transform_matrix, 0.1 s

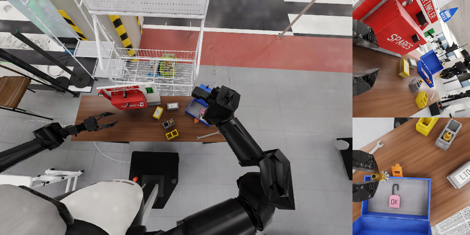R 436 -431 179, -5 7 -100, 87 -48 -8, 16. L 416 150 149, 39 -88 -26, -87 -26 -41, 43. Camera 240 -253 854, 26 0 -97, 2 -100 0
right matrix: 0.482 0.875 -0.052 0.436 0.876 -0.478 0.067 -0.431 0.034 -0.078 -0.996 0.179; gripper: 0.016
left matrix: -0.298 -0.871 0.390 0.416 -0.388 -0.262 -0.884 0.150 0.872 -0.415 -0.260 0.149; gripper: 0.043

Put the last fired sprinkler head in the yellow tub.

right matrix: 0.388 0.919 -0.070 0.427 0.920 -0.382 0.089 -0.410 0.055 -0.099 -0.994 0.188; gripper: 0.000
left matrix: -0.298 -0.872 0.389 0.416 -0.387 -0.262 -0.884 0.150 0.873 -0.414 -0.260 0.149
